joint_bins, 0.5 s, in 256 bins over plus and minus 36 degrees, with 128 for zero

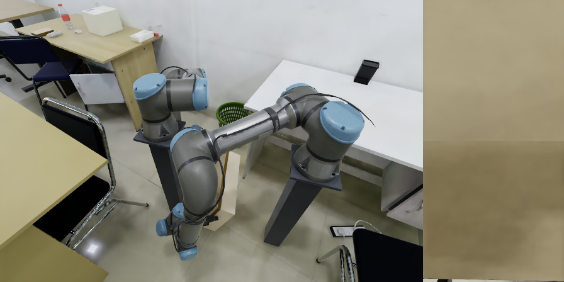R joints 38 -192 -66 -70 88 103, -87 44 201, 56 -64 -52, 14 -55 82, 88. L joints -69 -201 -70 -62 47 237, 344 104 176, -40 -86 -33, -10 40 -91, 88. Camera -532 -86 1314, 66 21 -72, 30 -95 0

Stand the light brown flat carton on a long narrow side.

132 120 143 111 139 129 255 118 124 130 124 120 139 255
